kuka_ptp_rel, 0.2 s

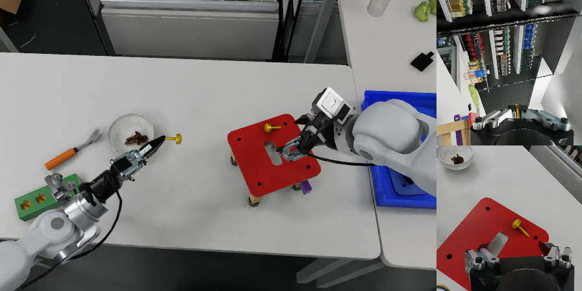R joints 58 46 -105 100 90 -34 -9, 568 -112 176, 38 37 -85, 83 -54 13, 81. L joints 43 -19 23 -108 -137 4 33, 509 158 234, 68 -71 18, -26 0 97, 5. Camera 167 14 896, 45 3 -89, 7 -100 0

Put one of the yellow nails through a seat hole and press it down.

R: PTP_REL {A1 0.69, A2 4.82, A3 -1.31, A4 -5.49, A5 -6.67, A6 0.44, A7 -11.06}
R: GRIP(70.6)
L: GRIP(0.0)
